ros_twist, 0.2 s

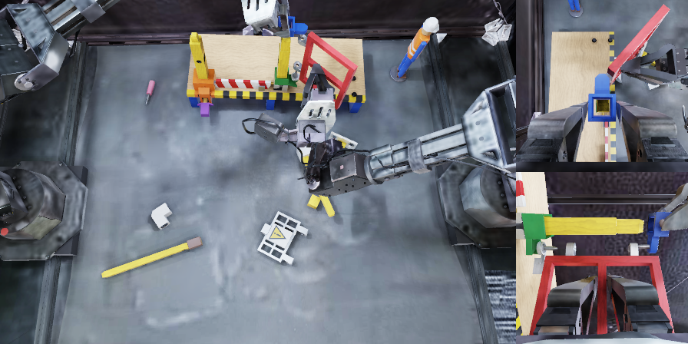R 216 -100 179, 100 0 1, -1 0 100, 9. L 261 -40 257, -3 -49 -87, -100 7 0, 27. Camera -177 20 787, 31 -1 -95, -3 -100 0

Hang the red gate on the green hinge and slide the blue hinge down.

right_twist: {linear: {x: 0.000, y: 0.002, z: 0.003}, angular: {x: 0.00, y: 0.00, z: 0.00}}
right_gripper: {position: 0.000}
left_twist: {linear: {x: -0.003, y: -0.001, z: 0.001}, angular: {x: 0.00, y: 0.00, z: 0.00}}
left_gripper: {position: 0.000}
